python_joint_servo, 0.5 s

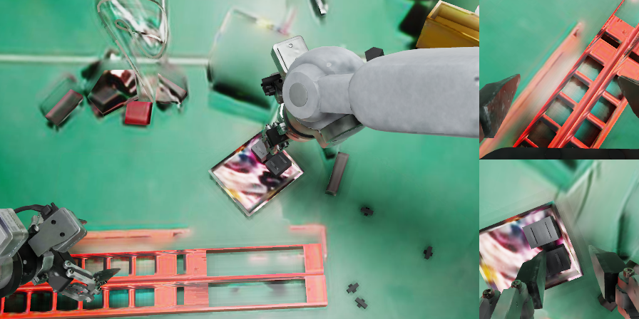R joints 47 72 -107 92 150 -28 31, 510 -42 76, 19 9 -98, 43 -90 0, 43. L joints -73 10 129 -128 -48 35 22, 330 232 116, 34 -45 -82, -79 -62 1, 88. Camera 116 32 991, 37 0 -93, 0 -100 0
right.servo_j([0.822, 1.253, -1.862, 1.606, 2.615, -0.486, 0.536])
right.gripper.move(0.043)
left.servo_j([-1.276, 0.175, 2.246, -2.234, -0.845, 0.605, 0.388])
left.gripper.move(0.088)

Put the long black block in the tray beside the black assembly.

right.servo_j([0.687, 1.053, -1.707, 1.714, 2.910, -0.062, 0.949])
right.gripper.move(0.042)
